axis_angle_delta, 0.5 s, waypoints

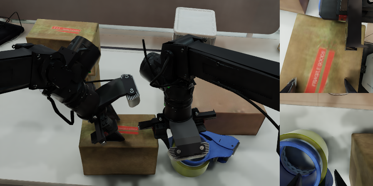R 287 -76 85, -7 -9 -99, -18 98 -7, 39. L 292 63 124, 15 -55 -82, -96 -28 2, 57. Camera -117 10 623, 73 1 -69, 5 -100 3

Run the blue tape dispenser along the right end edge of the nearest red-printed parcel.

right position: -0.1 0.0 0.0; rotation: -0.13 -0.95 0.29 0.5; gripper: 3.7
left position: -1.5 6.5 -2.1; rotation: 0.82 0.48 0.31 6.1; gripper: 5.8
